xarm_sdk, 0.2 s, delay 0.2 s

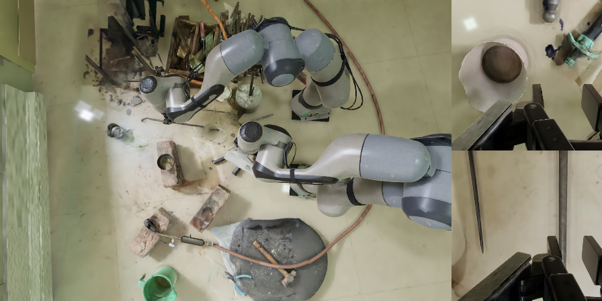R 700 -70 96, -2 5 -100, 11 99 5, 25. L 313 93 178, -8 5 -100, 89 -44 -9, 38. Camera 408 217 1141, 1 -12 -99, -100 -7 0
right.set_servo_cartesian([700.4, -70.3, 95.6, 177.3, -1.5, 174.0])
right.set_gripper_position(241)
left.set_servo_cartesian([313.4, 92.8, 178.1, -174.8, -0.6, 63.5])
left.set_gripper_position(368)

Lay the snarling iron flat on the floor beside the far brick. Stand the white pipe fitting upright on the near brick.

right.set_servo_cartesian([710.1, -67.2, 52.6, 177.0, -0.1, 174.9])
right.set_gripper_position(249)
left.set_servo_cartesian([284.2, 86.1, 134.5, -171.6, 0.5, 66.2])
left.set_gripper_position(364)
